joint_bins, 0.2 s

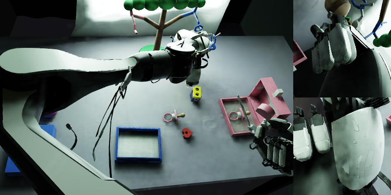R joints -92 -55 62 128 -87 -12, 260 -176 165, 75 63 21, 58 -78 25, 9, tips 16 89 75, 15 53 79, 21 74 13, 40 72 5, 56 71 -7. L joints 15 -79 58 74 37 -21, 449 -28 140, -16 -47 -87, 94 -34 1, 58, tips 23 -112 81, 26 -28 83, 20 -73 15, 36 -72 4, 53 -71 -8. Camera -5 209 702, 54 -14 -83, -9 -99 11

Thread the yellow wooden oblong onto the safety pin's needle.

129 129 128 127 129 129 0 128 128 128 128 128 128 128 128 128 128 128 128 128 128 128 127 103 138 129 165 133 173 128 128 128 128 128 128 128 128 128 128 128 128 128 128 128
